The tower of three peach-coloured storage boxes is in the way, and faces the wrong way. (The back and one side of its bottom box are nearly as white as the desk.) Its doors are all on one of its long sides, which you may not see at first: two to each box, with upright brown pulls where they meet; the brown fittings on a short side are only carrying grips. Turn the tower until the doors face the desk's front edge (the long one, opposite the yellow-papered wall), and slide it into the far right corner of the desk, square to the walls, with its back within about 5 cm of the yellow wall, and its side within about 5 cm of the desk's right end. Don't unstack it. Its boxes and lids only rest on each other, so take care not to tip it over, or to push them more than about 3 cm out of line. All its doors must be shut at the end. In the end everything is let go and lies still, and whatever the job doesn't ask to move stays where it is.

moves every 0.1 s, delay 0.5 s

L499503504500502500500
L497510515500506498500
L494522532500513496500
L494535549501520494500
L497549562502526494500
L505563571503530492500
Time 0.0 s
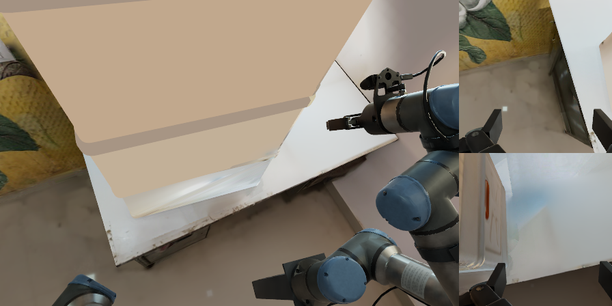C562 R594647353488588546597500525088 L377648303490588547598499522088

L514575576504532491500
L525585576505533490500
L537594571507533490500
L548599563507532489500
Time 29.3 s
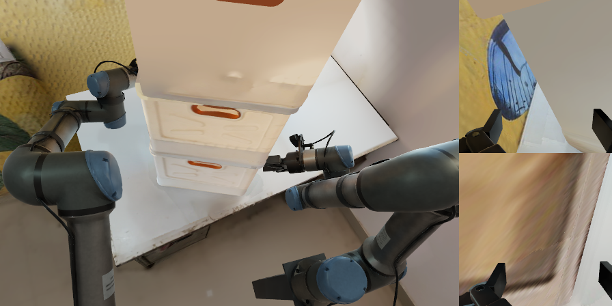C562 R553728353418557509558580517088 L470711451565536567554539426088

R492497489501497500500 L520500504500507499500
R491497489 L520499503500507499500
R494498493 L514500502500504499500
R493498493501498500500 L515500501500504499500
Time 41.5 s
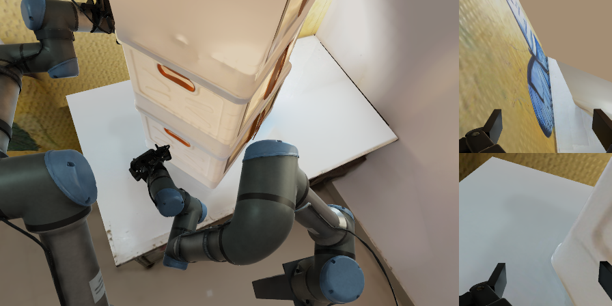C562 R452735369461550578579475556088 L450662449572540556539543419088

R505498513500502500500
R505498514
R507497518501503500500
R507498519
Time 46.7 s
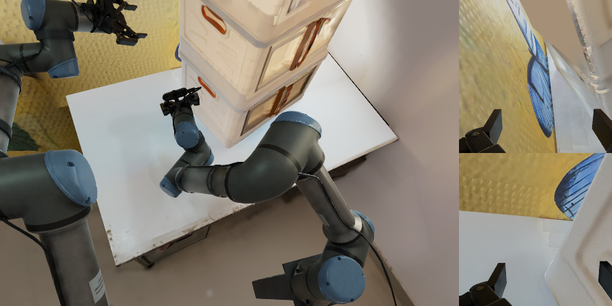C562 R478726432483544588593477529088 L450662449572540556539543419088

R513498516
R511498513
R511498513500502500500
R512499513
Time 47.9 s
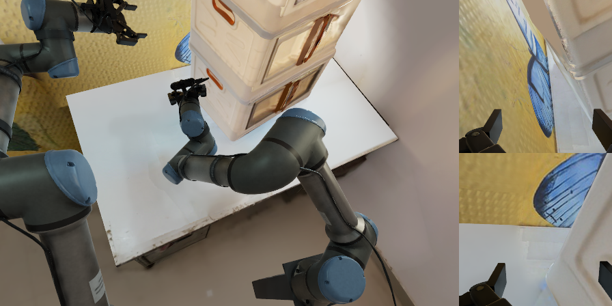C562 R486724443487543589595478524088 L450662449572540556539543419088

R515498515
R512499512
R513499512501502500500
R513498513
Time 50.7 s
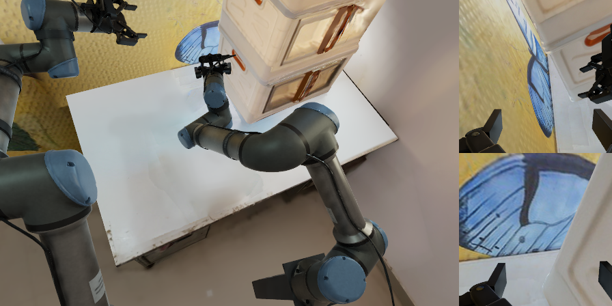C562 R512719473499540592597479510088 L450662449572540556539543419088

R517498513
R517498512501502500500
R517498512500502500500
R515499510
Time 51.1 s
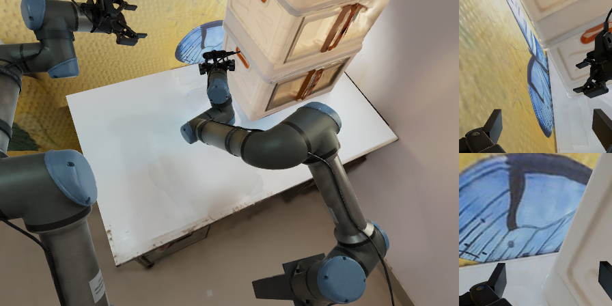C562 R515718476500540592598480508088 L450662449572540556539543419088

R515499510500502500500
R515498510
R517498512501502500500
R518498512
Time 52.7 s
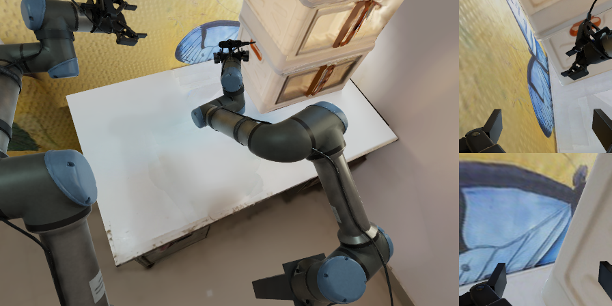C562 R532715491506538592598481501088 L450662449572540556539543419088

R518498511500503500500
R515499509
R522495514
R526495517501503501500
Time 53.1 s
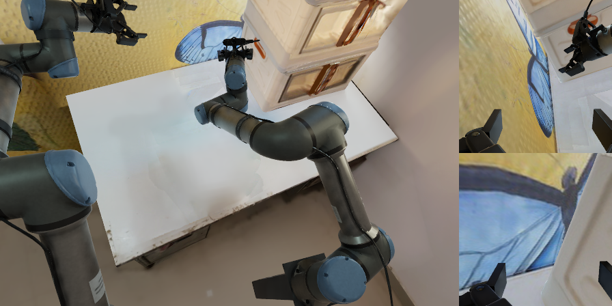C562 R536715494508538592598481500088 L450662449572540556539543419088

R520498512
R518498511
R515499508
R513499506501502499500
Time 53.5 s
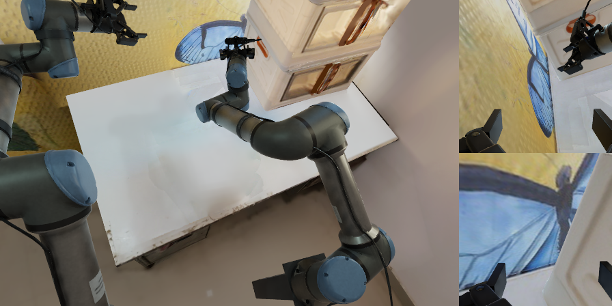C562 R540714497509538592598481498088 L450662449572540556539543419088

R511500505
R495488492
R479476479
R468466464
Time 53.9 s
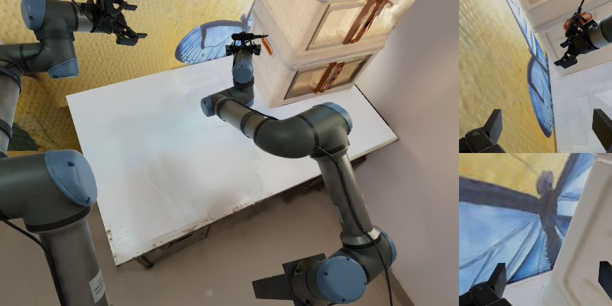C562 R544713500510537592598482497088 L450662449572540556539543419088

R468463460
R477465456
R481465455
R488465453
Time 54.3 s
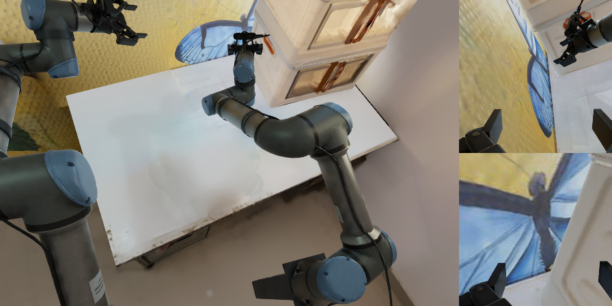C562 R541709496512537592598480495088 L450662449572540556539543419088

R492464452
R497476469
R499489487
hold
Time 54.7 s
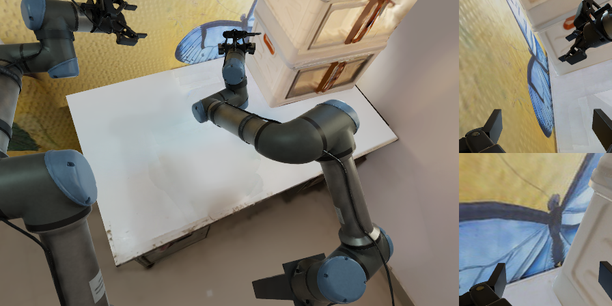C562 R533699483512537592598480495088 L450662449572540556539543419088

hold
R500500500
hold
hold
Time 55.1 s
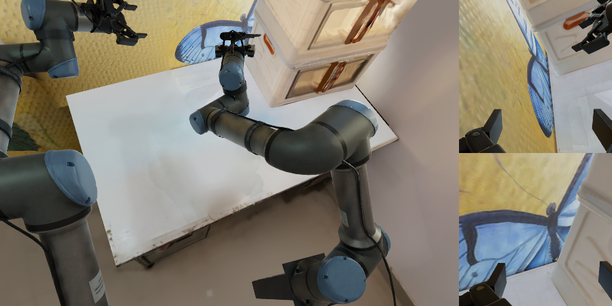C562 R531690471512536592598481495088 L450662449572540556539543419088

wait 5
R504500498499499499500
R513499491495495496500
R528499479489490492500
R543498463483485490500
R554504444479482489500
R562511424476479490500
R565518405475477491500
R564524390474476495500
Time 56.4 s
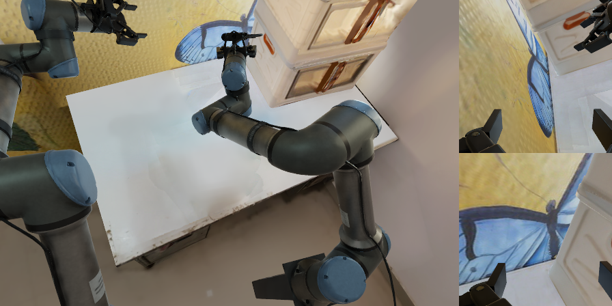C562 R537691466507544590597475505088 L450662449572540556539543419088

R557528380476477498500
R549529380478479501500
R538527391482483502500
R527522413486487503500
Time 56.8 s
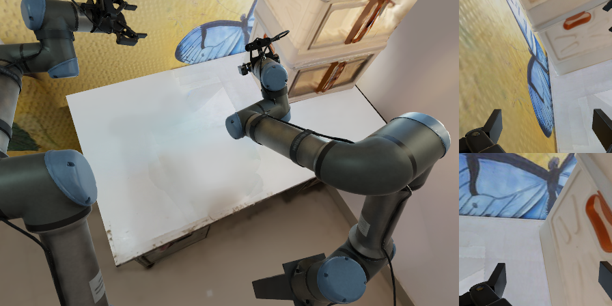C562 R559696437492569572587470538088 L450662449572540556539543419088

R515514444492492502500
R507506475497496501500
R502501494
hold
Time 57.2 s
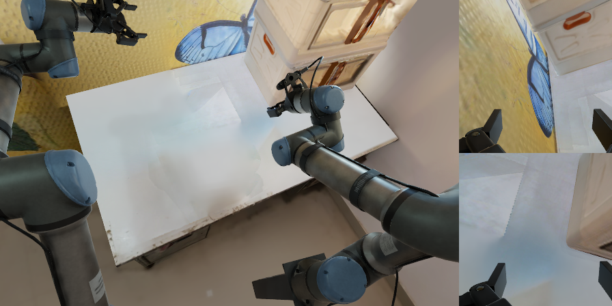C562 R574705400478584550575483563088 L450662449572540556539543419088

hold
hold
R500499503499499501500
R502499514498498502500
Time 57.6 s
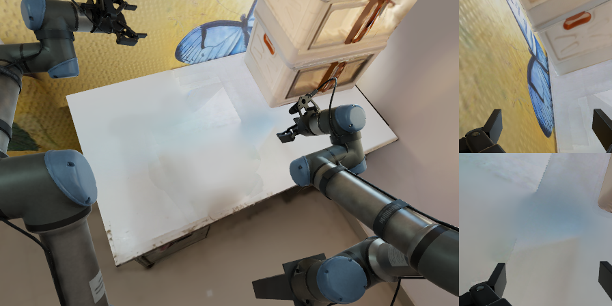C562 R578709386473587542571489569088 L450662449572540556539543419088

R506500531497496503500
R513502549497494505500
R523504563497492508500
R536508574498491510500
R551512580500491512500
R566517581503492514500
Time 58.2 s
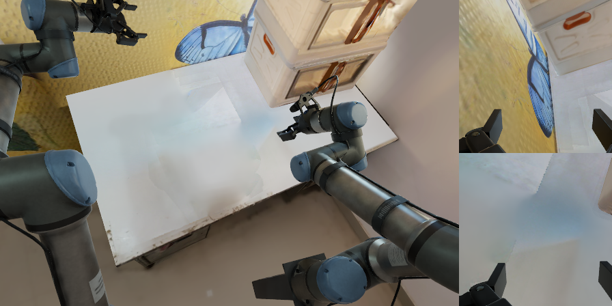C562 R579708391470587540570491571088 L450662449572540556539543419088

R581521578506493515500
R592524569508494515500
R598525557510496514500
R597525542511497513500
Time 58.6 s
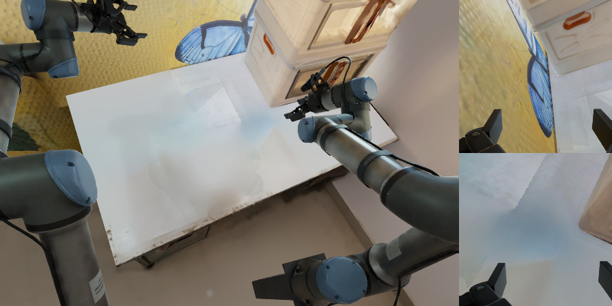C562 R591711416456584534562501579088 L450662449572540556539543419088

R587523529511499511500
R569519518509500508500
R544512509506500505500
R519506503503500502500
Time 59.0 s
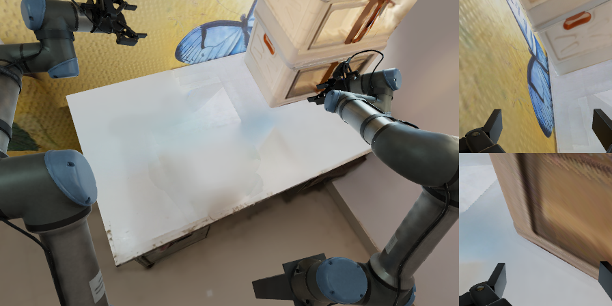C562 R627720444437568538555504584088 L450662449572540556539543419088

R505502501
hold
hold
hold
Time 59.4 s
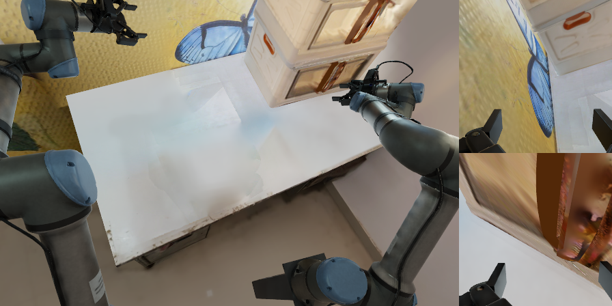C562 R650725450431558544554500584088 L450662449572540556539543419088

R498502506
R495503512
R493504516
R494503513
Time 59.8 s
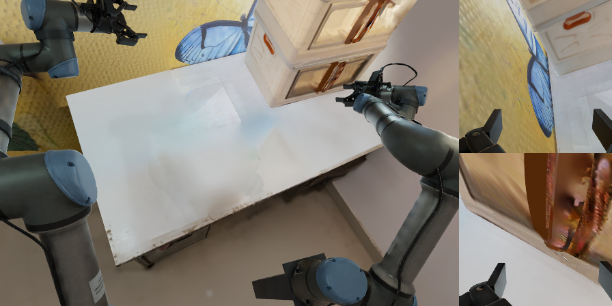C562 R650726451431557544554500584088 L450662449572540556539543419088

R496502510499499500500
R496501508
R496501507
R496500506
R497499506
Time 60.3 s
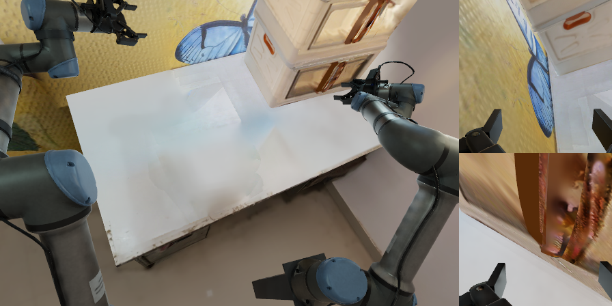C562 R649727455431557544554500584088 L450662449572540556539543419088

R497499506
R497500505
R497500505
R498500505
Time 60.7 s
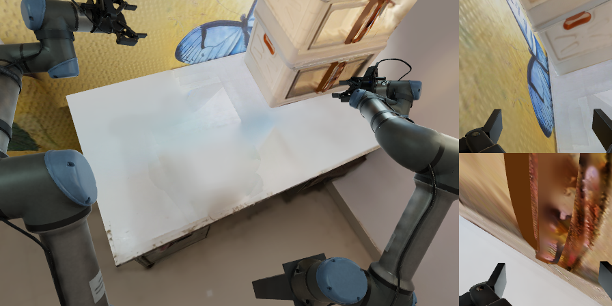C562 R647727458431558543553501585088 L450662449572540556539543419088

R498499505
R497498505
R497498505
R496498506
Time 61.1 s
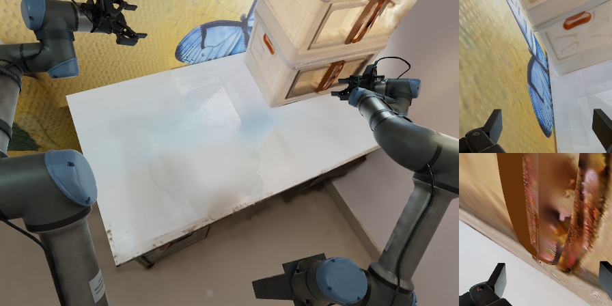C562 R647726459431558543553501584088 L450662449572540556539543419088

R496498507
R496498507
R496498507
R496498507
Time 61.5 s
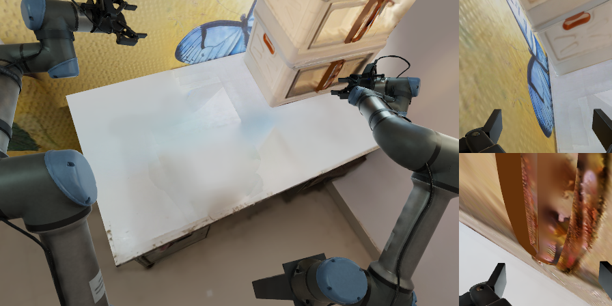C562 R647726461431558543554501584088 L450662449572540556539543419088

R495498507
R495498507
R495499507
R495499507
